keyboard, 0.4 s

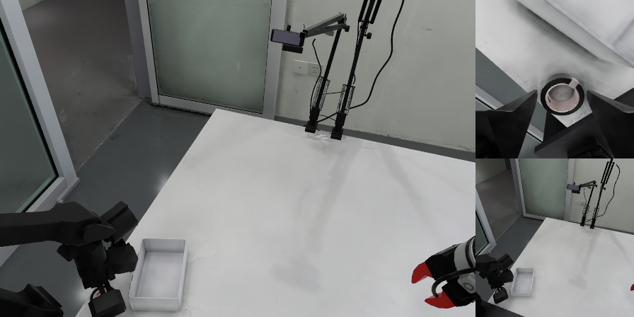R -270 788 449, -1 100 -1, 50 0 -86, 65. Camera 809, 2 65 76, 100 -3 0

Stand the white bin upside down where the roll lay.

> d2 r20 w1 z7
